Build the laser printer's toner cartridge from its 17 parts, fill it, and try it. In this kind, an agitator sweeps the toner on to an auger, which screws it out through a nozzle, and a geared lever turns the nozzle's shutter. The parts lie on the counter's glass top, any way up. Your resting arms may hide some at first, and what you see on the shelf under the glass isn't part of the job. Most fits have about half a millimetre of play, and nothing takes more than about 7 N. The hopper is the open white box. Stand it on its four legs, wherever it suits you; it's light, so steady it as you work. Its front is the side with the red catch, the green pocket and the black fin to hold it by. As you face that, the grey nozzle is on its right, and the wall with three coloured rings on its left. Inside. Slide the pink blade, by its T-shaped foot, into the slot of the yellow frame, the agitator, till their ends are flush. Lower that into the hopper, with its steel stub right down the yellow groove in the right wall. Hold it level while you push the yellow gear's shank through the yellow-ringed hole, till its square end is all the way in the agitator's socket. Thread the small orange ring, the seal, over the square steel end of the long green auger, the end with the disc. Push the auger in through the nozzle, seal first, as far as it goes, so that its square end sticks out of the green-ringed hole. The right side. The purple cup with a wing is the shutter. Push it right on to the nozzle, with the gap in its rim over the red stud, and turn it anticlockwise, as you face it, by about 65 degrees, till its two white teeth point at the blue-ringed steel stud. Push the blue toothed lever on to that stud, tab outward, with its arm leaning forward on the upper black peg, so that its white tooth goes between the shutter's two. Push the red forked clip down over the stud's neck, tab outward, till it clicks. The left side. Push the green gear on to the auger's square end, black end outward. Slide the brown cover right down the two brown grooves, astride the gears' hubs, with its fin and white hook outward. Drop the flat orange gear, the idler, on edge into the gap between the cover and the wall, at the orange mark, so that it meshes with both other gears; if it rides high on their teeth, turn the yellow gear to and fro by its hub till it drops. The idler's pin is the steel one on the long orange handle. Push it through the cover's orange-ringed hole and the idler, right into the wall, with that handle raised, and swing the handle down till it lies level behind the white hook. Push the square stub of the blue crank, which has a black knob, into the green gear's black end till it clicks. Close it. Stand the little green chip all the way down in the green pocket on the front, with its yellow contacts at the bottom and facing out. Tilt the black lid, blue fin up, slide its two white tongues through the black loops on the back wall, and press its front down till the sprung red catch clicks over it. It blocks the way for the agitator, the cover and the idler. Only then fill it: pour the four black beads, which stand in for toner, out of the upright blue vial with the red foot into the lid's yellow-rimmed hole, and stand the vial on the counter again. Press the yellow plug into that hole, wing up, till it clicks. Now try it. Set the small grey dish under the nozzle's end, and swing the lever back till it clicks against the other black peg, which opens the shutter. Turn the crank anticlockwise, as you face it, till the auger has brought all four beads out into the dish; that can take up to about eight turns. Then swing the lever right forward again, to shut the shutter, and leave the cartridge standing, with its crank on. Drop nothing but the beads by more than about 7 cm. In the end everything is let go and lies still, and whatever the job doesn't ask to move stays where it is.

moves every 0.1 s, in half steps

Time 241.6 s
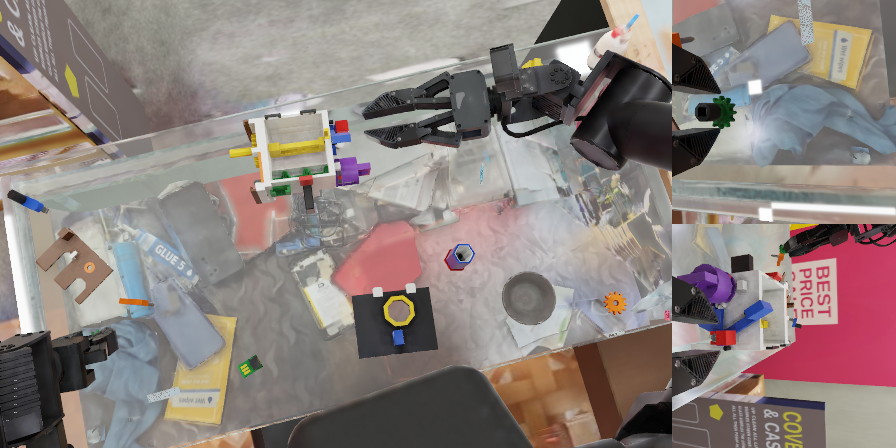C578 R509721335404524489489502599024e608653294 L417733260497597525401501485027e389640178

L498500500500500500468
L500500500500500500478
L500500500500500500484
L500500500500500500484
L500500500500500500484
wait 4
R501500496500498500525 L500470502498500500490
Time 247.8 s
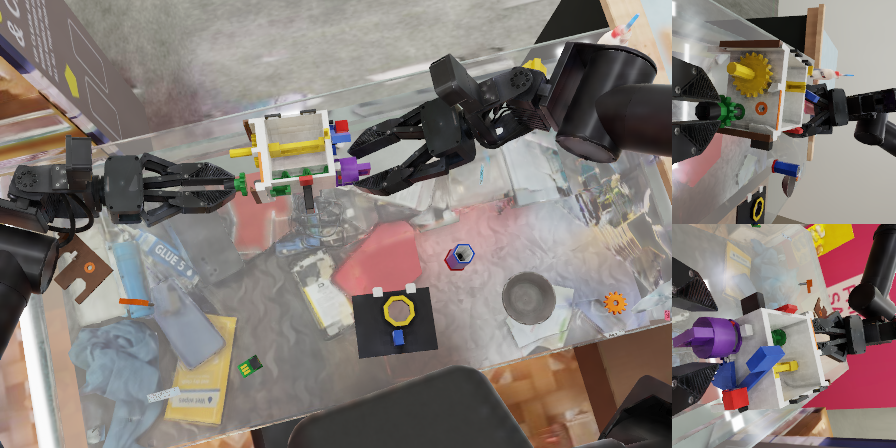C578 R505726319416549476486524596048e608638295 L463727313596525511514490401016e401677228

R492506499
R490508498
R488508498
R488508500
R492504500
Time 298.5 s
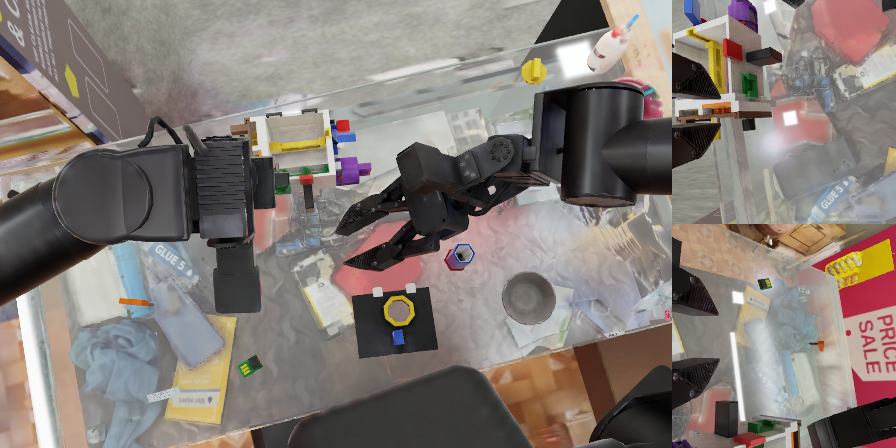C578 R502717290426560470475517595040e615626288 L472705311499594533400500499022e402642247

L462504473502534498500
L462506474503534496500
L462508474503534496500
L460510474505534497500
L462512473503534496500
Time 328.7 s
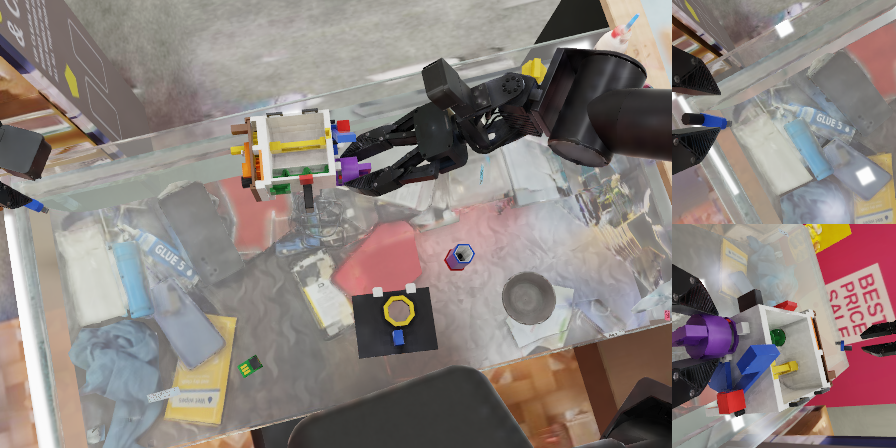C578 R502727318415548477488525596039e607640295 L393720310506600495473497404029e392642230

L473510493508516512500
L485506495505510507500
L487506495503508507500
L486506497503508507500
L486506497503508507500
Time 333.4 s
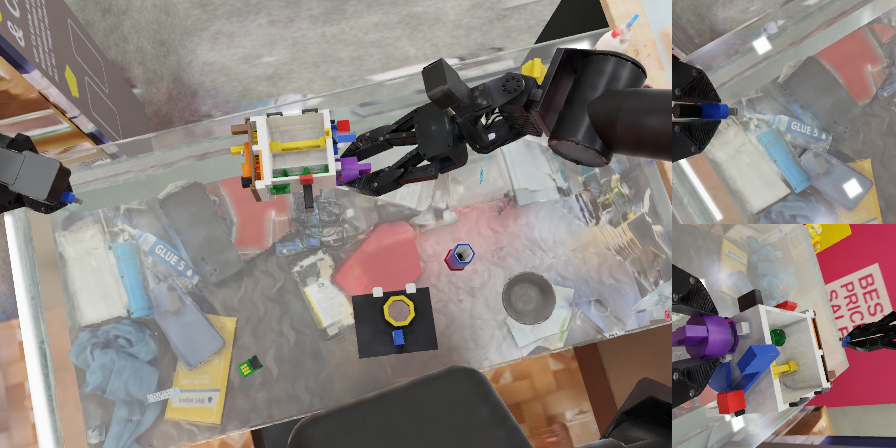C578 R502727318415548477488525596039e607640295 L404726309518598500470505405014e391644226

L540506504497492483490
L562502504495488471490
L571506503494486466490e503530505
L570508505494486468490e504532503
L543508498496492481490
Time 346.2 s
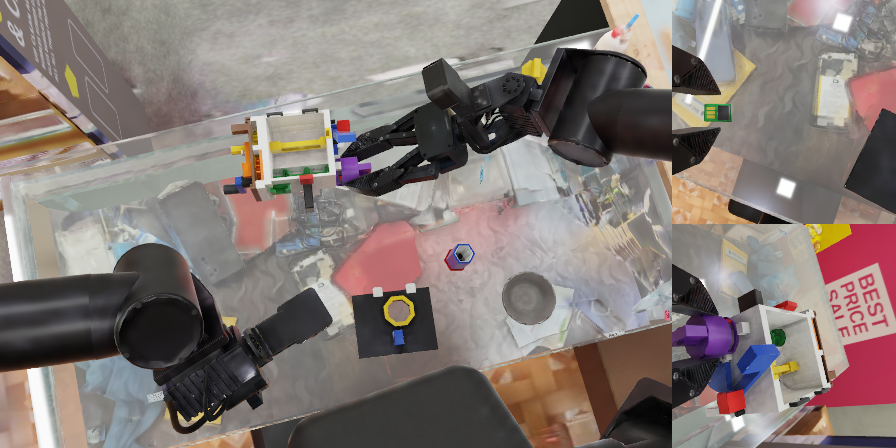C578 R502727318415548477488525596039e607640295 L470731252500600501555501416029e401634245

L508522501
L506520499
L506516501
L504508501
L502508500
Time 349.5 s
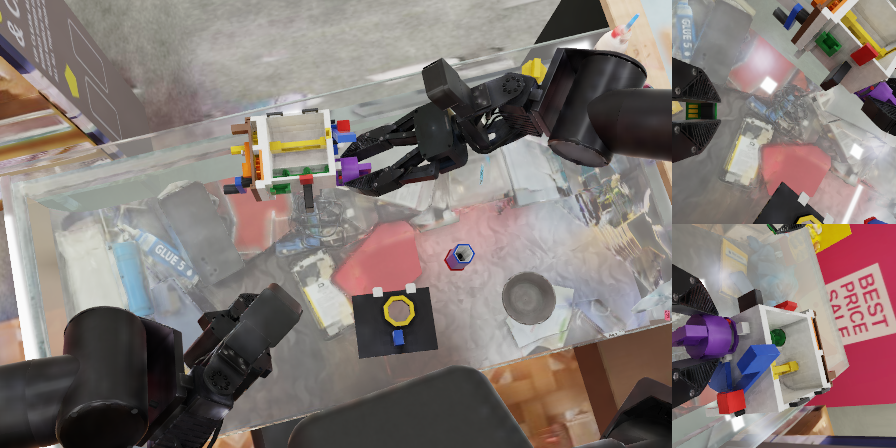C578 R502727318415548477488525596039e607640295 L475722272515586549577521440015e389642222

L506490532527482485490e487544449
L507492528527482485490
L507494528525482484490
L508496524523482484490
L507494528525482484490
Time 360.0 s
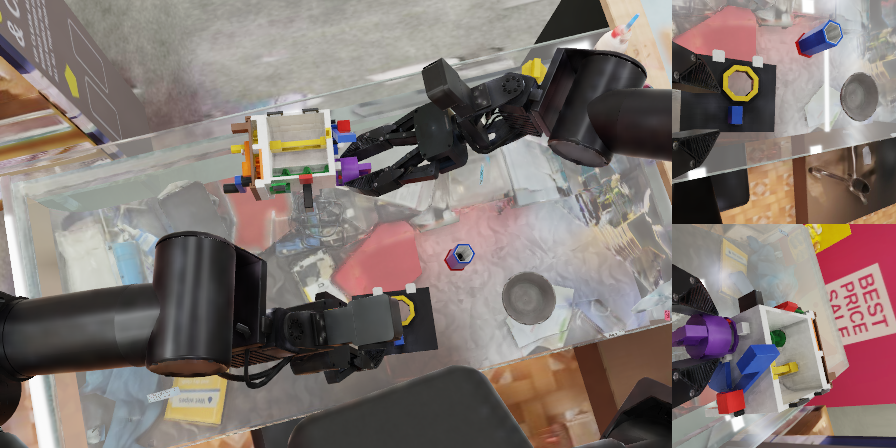C578 R502727318415548477488525596039e607640295 L514725261551586503515495401034e407667246

L505500497e505480515
Le497484506
L497500504
hold
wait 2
L516508503
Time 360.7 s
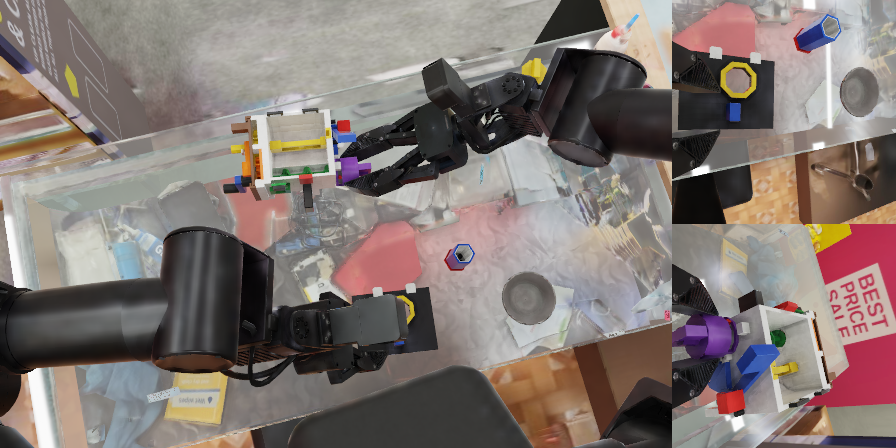C578 R502727318415548477488525596039e607640295 L515726261550586503514495401034e408665248

L528514503
L531514498
L523516496
L517518497e510494512
L513516498e506490511
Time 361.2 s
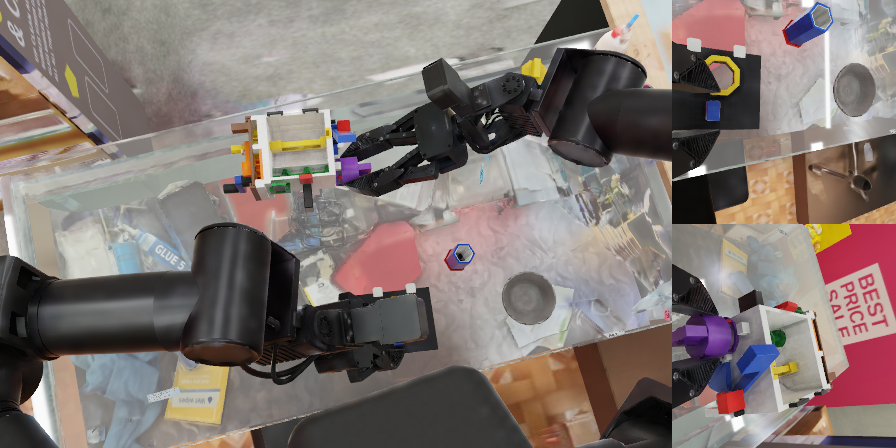C578 R502727318415548477488525596039e607640295 L520730261551586502514495401034e413667252

L504510503
L506508501
L508510500
L509512498
L509512498
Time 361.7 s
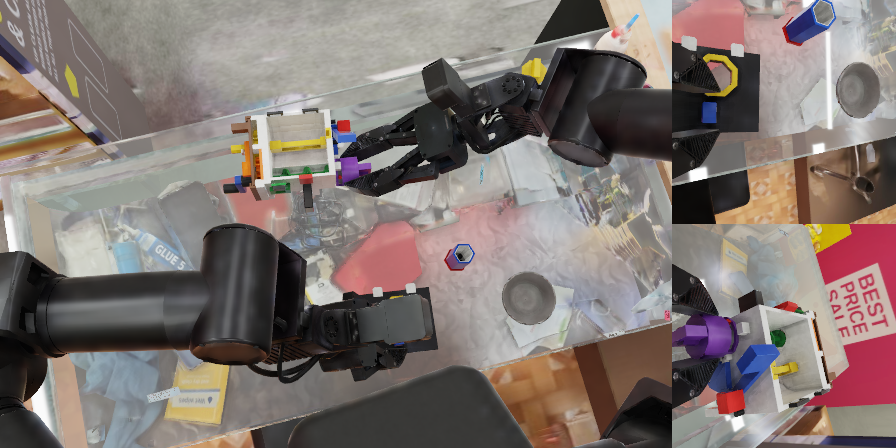C578 R502727318415548477488525596039e607640295 L521732262550586503514495401034e414667253

L506508499
L504504499e503494505
Le501492504
hold
hold
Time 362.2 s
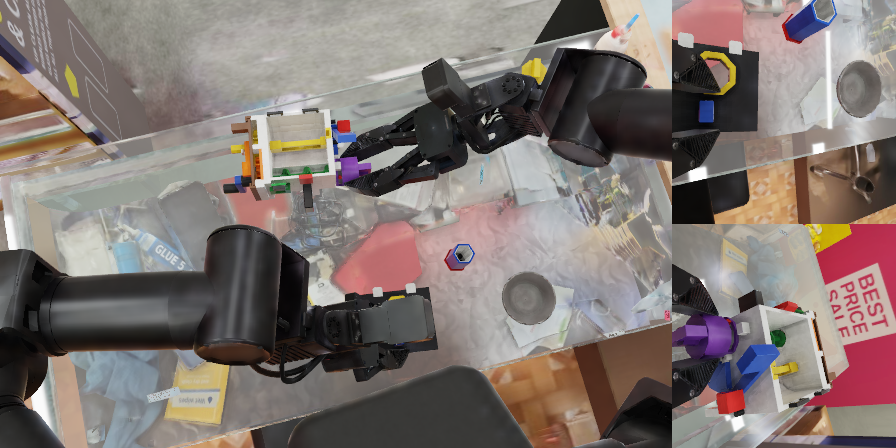C578 R502727318415548477488525596039e607640295 L522733262550586502514495401034e414667253

hold
hold
L500500500500502500465
L500500500500502500465
L500500500500500500476
L500500500500500500481
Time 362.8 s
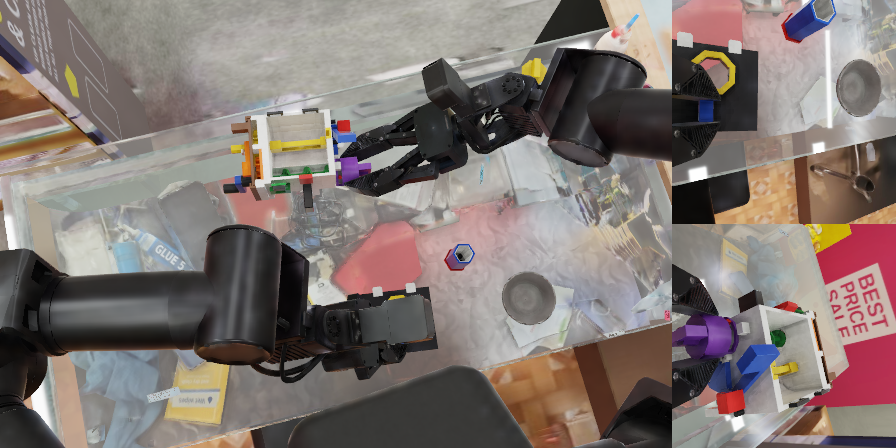C578 R502727318415548477488525596039e607640295 L522733262550586502513495401020e414666254

L500500500500500500481
L500500500500500500481
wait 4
L500470500
L500442502
L493422535503502494490
L481418557502502490490
L469418578501500486490
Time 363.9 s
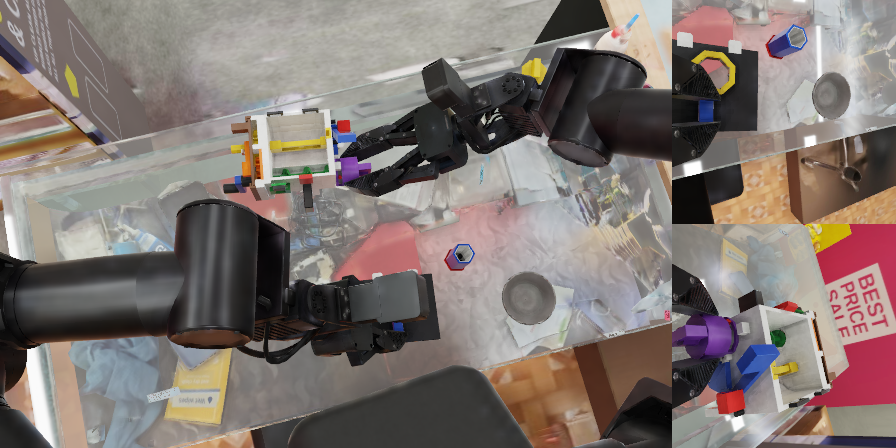C578 R502727318415548477488525596039e607640295 L520717267555584499510492401020e411658253

L467422579501500484490
L464424581499498485490
L463426578498498487490
L461442576500498492490
L459460566499498496490
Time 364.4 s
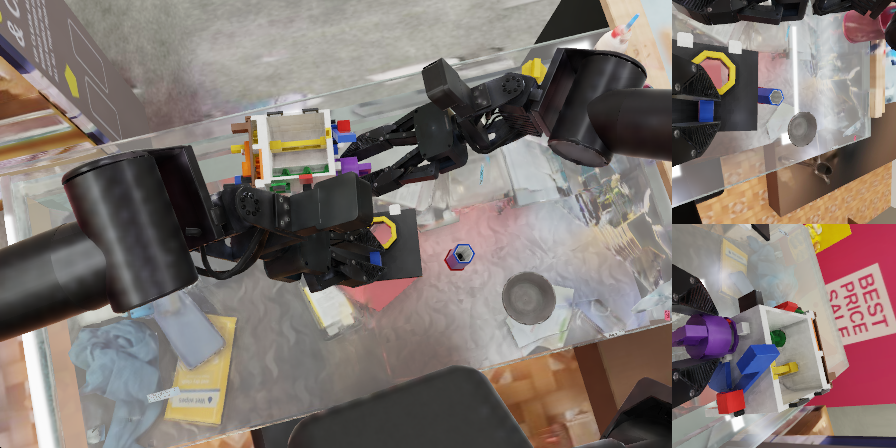C578 R502727318415548477488525596039e607640295 L511701285564577496508488401020e403651248

L461468558496500497490
L457480557498500502490
L452488558497498506490e505490507
L453492556497498507490e508492510
L455498555497500507490
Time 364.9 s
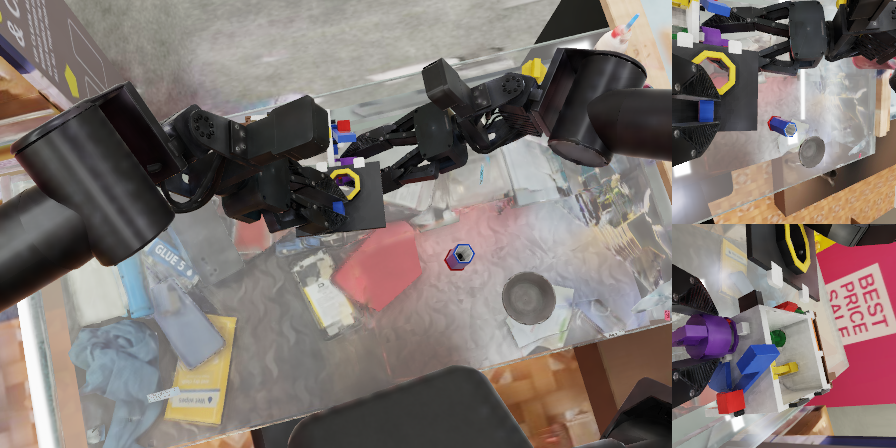C578 R502727318415548477488525596039e607640295 L500697299561579494508485401020e403647248

L453506552496500511490
L452508550496500511490
L472502529497500506490
L475506526497498506490
L474510528497500506490
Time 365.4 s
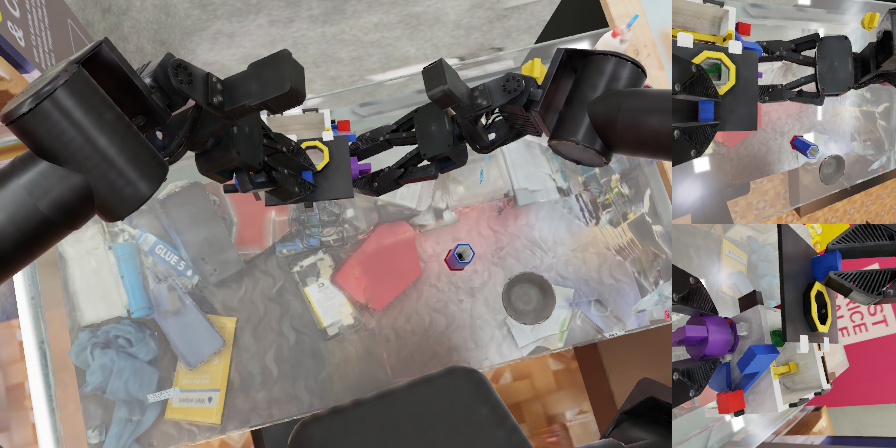C578 R502727318415548477488525596039e607640295 L490699309555583491510483402020e405643251

L474510530499500506490
L479508523499500506490
L484504517
L492502511
L497506507
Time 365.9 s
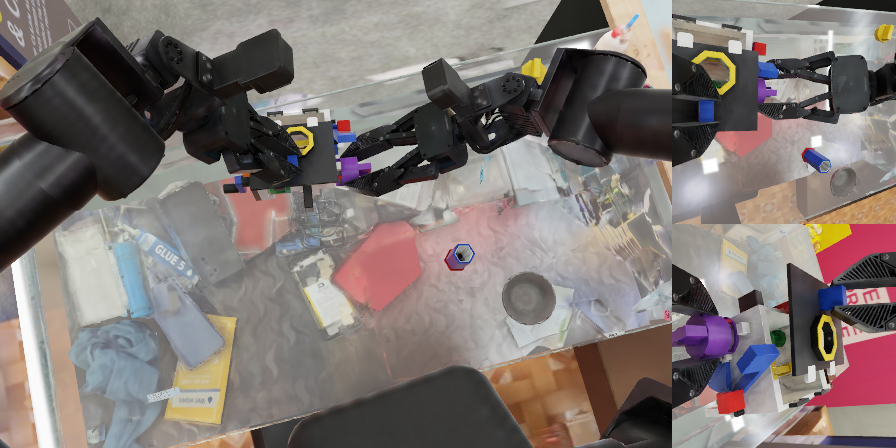C578 R502727318415548477488525596039e607640295 L486701314553585491510483402020e407642252

L499510506
L499514504
L499516504
L499514504
L499512504
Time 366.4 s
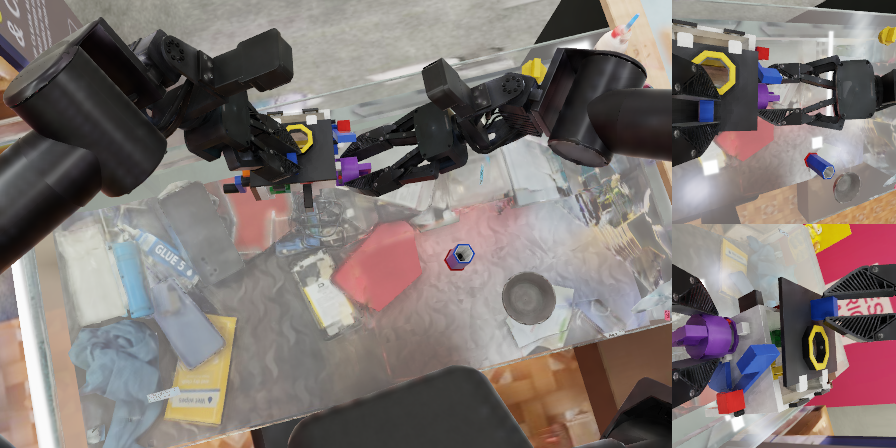C578 R502727318415548477488525596039e607640295 L486704315552585491510483402020e407644253

L502508500
L502504498
hold
hold
L499502506500502502490
L498504512
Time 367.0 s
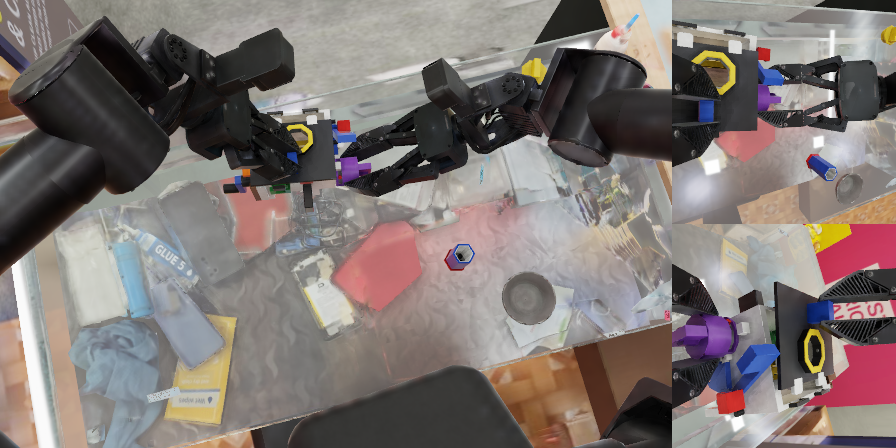C578 R502727318415548477488525596039e607640295 L486705316552585490510482402020e408644253

L498502512500500502490
L499500506
hold
hold
L498500502
hold
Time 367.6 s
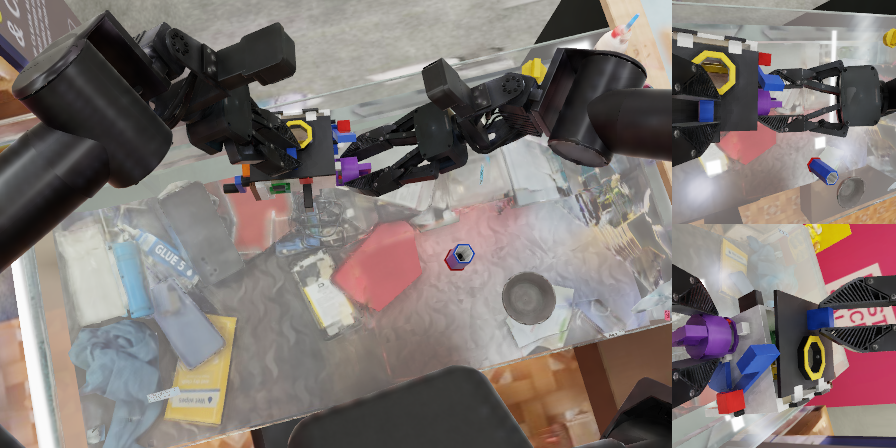C578 R502727318415548477488525596039e607640295 L485705317551585490510482402020e409644254

L500500502
hold
L500498502
hold
L502498502
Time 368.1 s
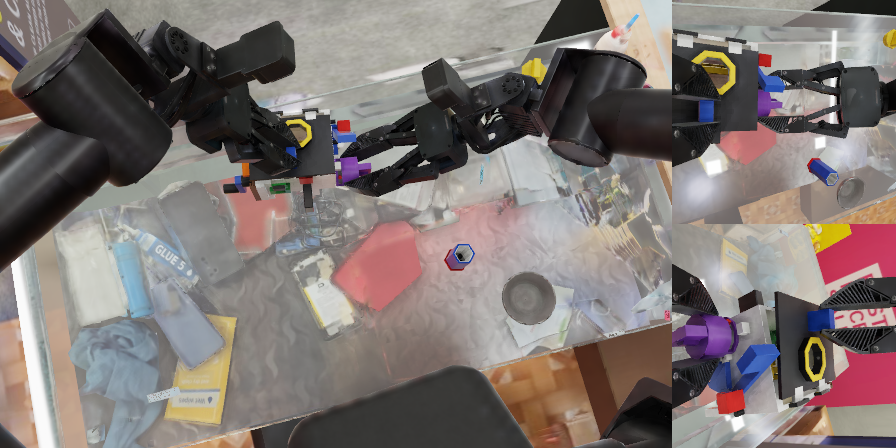C578 R502727318415548477488525596039e607640295 L485705318551585490510482402020e409644255

L502500502
L502500502
L499502506
L498502510
L499502508
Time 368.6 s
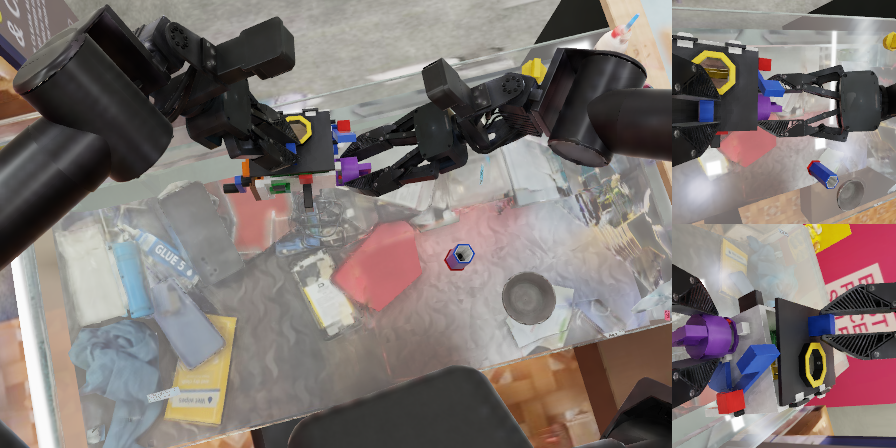C578 R502727318415548477488525596039e607640295 L485705319551585490510482402020e410644255

hold
hold
hold
L500506498510500502490
L501510496518500501490
L499510496516500501490
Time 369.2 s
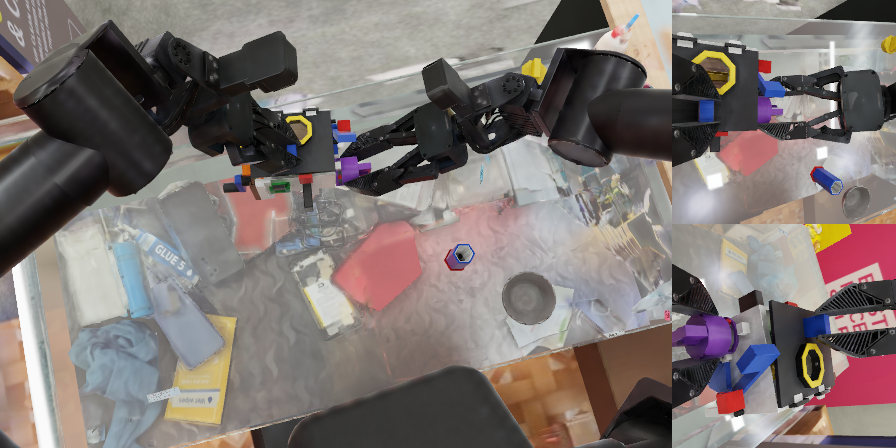C578 R502727318415548477488525596039e607640295 L485707319550586496510490401020e408645253

L499508496514500501490
L501510496514500501490
L499512496514500501490
L498512498514500503490
L500508498508500501490
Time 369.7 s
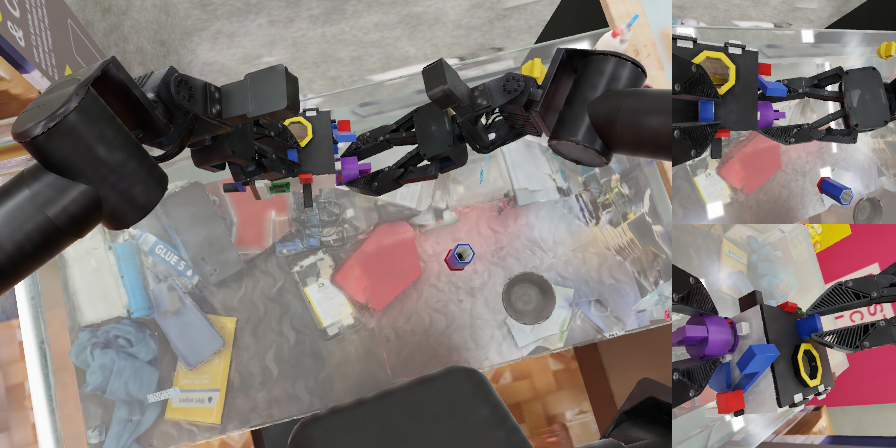C578 R502727318415548477488525596039e607640295 L485708318550587506510502401020e404647249

L500506498
L498506500
L498506500
L500506498
L500506498
L498506500
L498506500
L500506498
L500506498
L498506500
L498506500
L500506498
R500500500500500500514 L500506498500500500514
R500500500500500500510 L498506500500500500506
R500500500500500500508 L498504498
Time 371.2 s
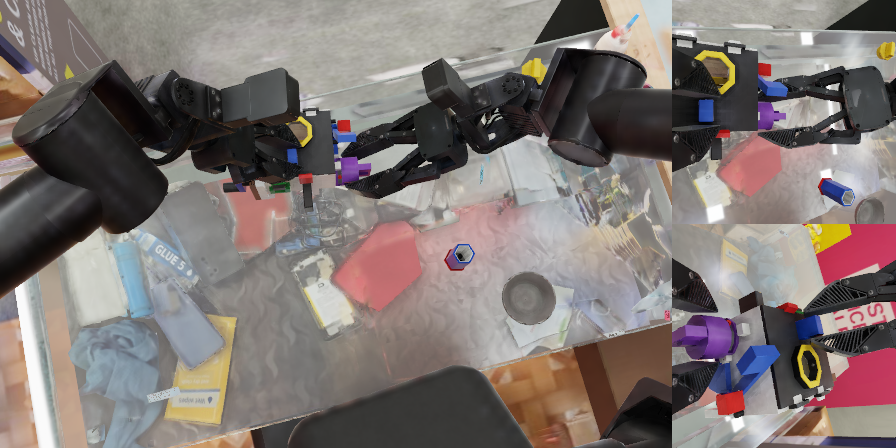C578 R502727318415548476488525596046e608639295 L485709318550587507510502401026e404647248

L498502498
hold
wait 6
R525486507 L492486499
R550472514 L484470499
R562460508504504501500 L480464500
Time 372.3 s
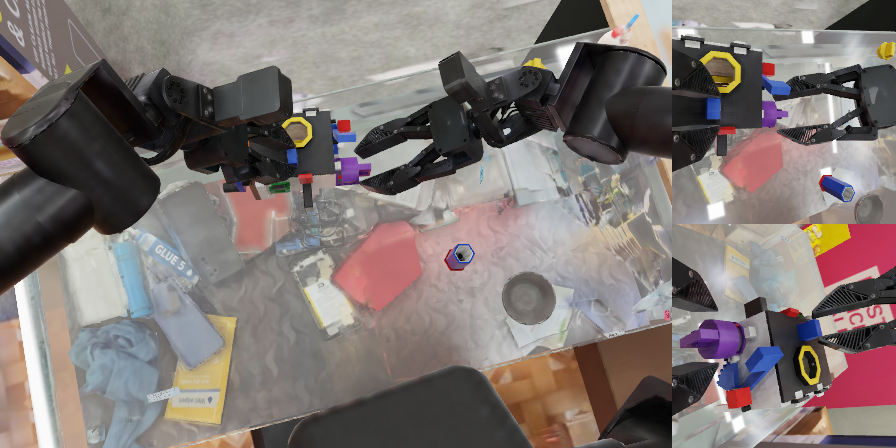C578 R509724319416548476487525596047e612638292 L483706318550587506510502401026e402646247

R557456490506504501500 L478468500
R550456483506504501500 L480474498500500498500
R550468475508504501500 L474484499501500492500
R553480465510506502500 L464494497500500488500
R558488460508506501500 L454504495498498487500
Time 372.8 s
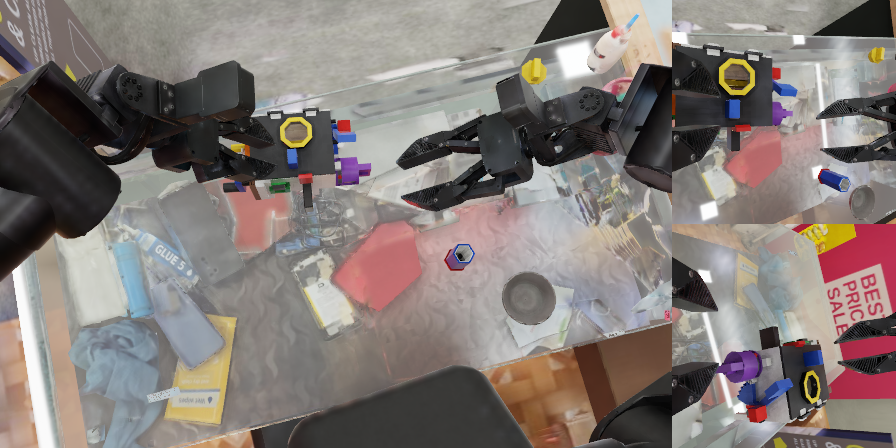C578 R523717312415550482490518598047e628636277 L477702317555583507509502400026e398645241

R537488475506504501500 L470504498500498492500
R535490476506506501500 L470506498500500492500
R547494466510506502500 L466504496500502490500
R555494459509506504500 L454510497500498488500
R530488479507506505500 L468506498500498492500e489520473
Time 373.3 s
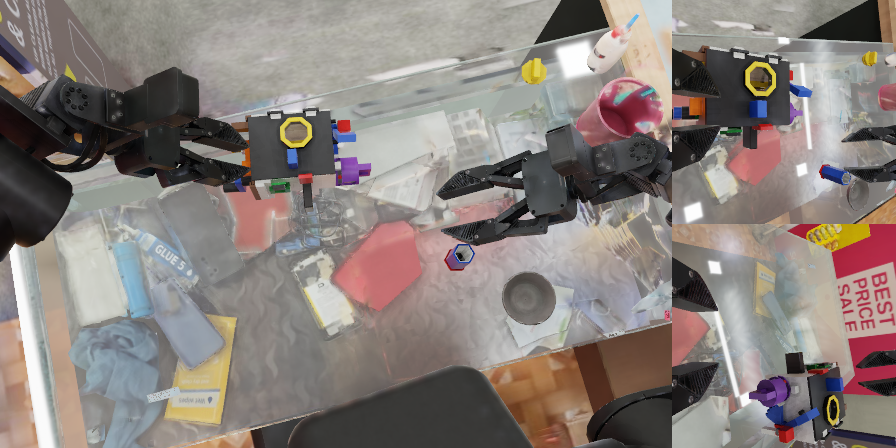C578 R535718302415551488493512599047e642650251 L468704316562578507509501400026e394648234

R527484485509508508500 L468508496500498492500
R547494468509504504500e507562387 L468506496500500488500
R554502461506508503500e502546384 L456510494498498487500
R540504473504506501500 L468506496500498492500
R526514479504504501500 L474506497500500492500
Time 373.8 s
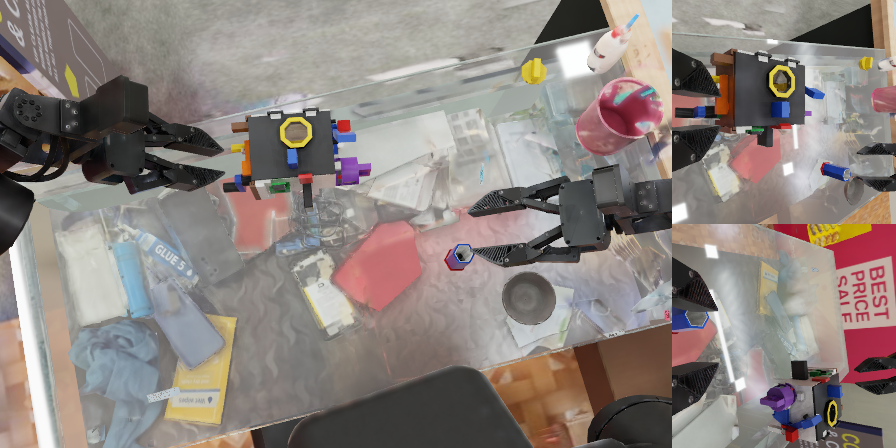C578 R544717296414550495497504600047e643662228 L461705315568573507509501400026e392652228

R524524480 L480504496500502492500
R522526482502502500500 L478506498499498494500
R519522485 L482502499
R515518487500502502500 L484502499501500496500
R514516490 L490500500
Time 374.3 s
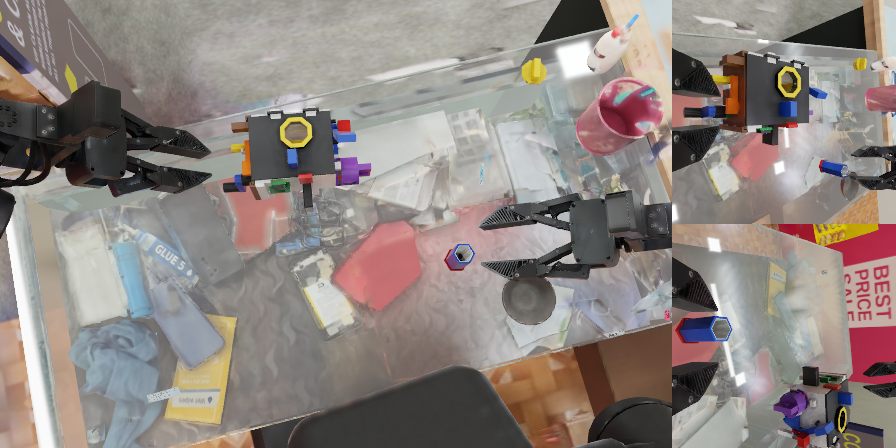C578 R549722292413549497497502600047e643664222 L457706315572569507510501400026e391653226

R512514492500502500500 L490502498499500496500
R510512492 L492500499
R510512492 L490500498
R512512492500502500500 L492500499500500498500
R509510494 L492500500
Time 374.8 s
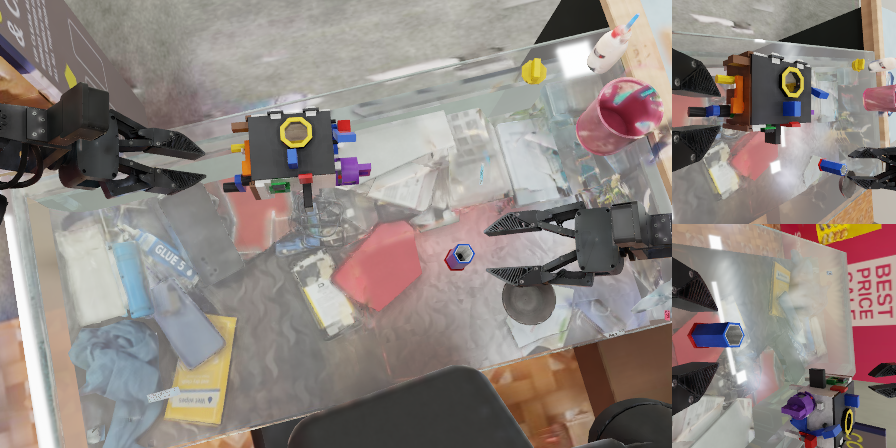C578 R551724291413549498498501600047e642665219 L455706314573568507510500400026e391653225

R505506497 L494500499
R502504498
R502504498
R502504498
hold
